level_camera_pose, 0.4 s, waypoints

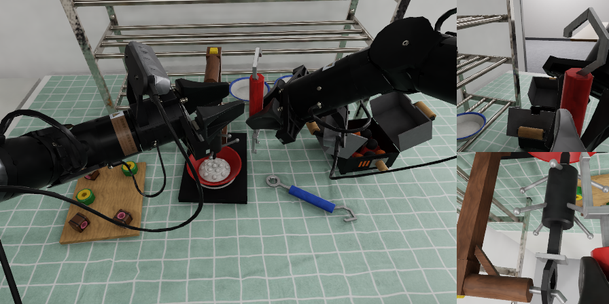R 45 297 360, -70 64 32, -29 14 -94, 20. L -2 238 328, 89 -2 46, 46 11 -88, 36. Camera 528, 0 72 69, 100 1 0
R511574340430564532471514406020 L500559332589498546546511412036

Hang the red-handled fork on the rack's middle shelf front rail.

R511574340430564532471514406000 L509559338588498547547510412037
